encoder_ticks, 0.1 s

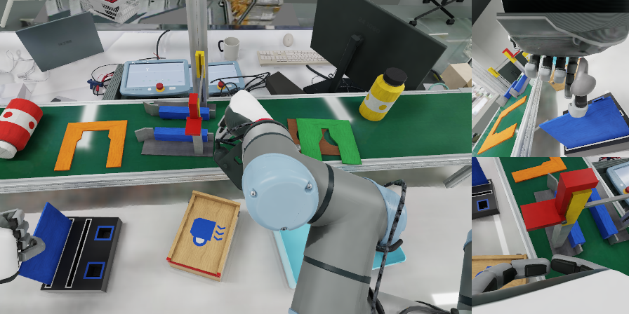R joints 32 -46 119 -104 -306 -215, 585 6 342, 27 61 -74, 94 -33 7, 0, tips -24 113 197, -22 128 202, -33 93 138, -54 91 136, -77 93 132. L joints -54 -73 -107 -203 234 -31, 380 442 204, 50 4 -87, 4 -100 -3, 19, tips 4 111 195, 7 147 197, 21 107 130, 41 110 127, 63 116 119. Camera 182 11 825, 56 -6 -83, -4 -100 5
2410,1523,3400,870,-1437,-399,0,-24,113,197,-22,128,202,-33,93,138,-54,91,136,-77,93,132,1437,1220,831,-262,4707,1697,19,4,111,195,7,147,197,21,107,130,41,110,127,63,116,119

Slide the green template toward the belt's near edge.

2482,1466,3335,981,-1372,-589,0,-24,112,197,-22,127,202,-33,93,138,-54,91,136,-77,93,132,1437,1220,831,-262,4707,1697,26,4,111,194,7,147,197,21,107,130,41,110,127,63,116,119
